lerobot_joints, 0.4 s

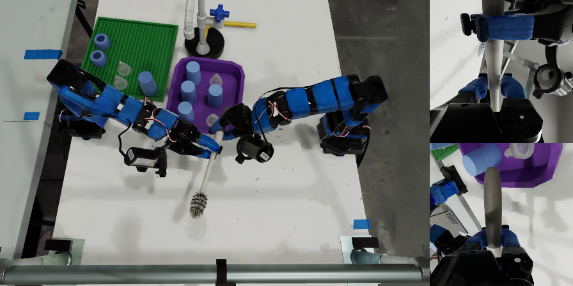R joints -8 -4 17 27 154, -63 -19 118, -14 76 -63, -37 -63 -68, 13. L joints 18 7 23 -15 26, -111 -8 157, -32 -92 -23, 29 -33 90, 15. Camera -276 -11 672, 33 0 -94, 6 -100 2
{"right_j1.pos": -7.8, "right_j2.pos": -4.3, "right_j3.pos": 17.1, "right_j4.pos": 26.7, "right_j5.pos": 153.7, "right_grip.pos": 12, "left_j1.pos": 18.0, "left_j2.pos": 6.5, "left_j3.pos": 23.2, "left_j4.pos": -15.4, "left_j5.pos": 25.7, "left_grip.pos": 13}

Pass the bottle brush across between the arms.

{"right_j1.pos": -3.6, "right_j2.pos": -13.3, "right_j3.pos": 25.8, "right_j4.pos": 31.9, "right_j5.pos": 150.0, "right_grip.pos": 0, "left_j1.pos": 18.0, "left_j2.pos": 4.2, "left_j3.pos": 26.2, "left_j4.pos": -16.1, "left_j5.pos": 25.3, "left_grip.pos": 30}
